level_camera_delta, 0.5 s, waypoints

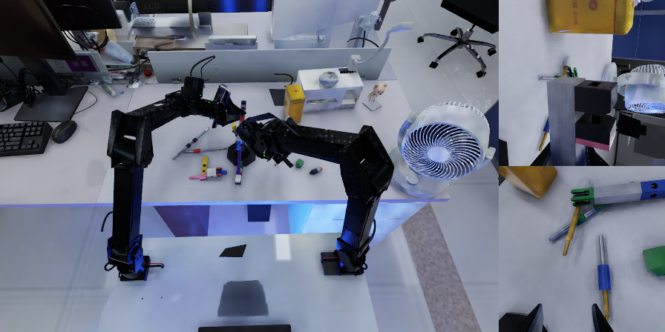R 86 727 552, 31 73 61, 64 31 -70, 32. L -35 708 669, 92 37 10, 37 -93 2, 20. Camera 835, -1 84 54, 100 1 0

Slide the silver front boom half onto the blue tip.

R578505517478561536506 L500500500500500500498
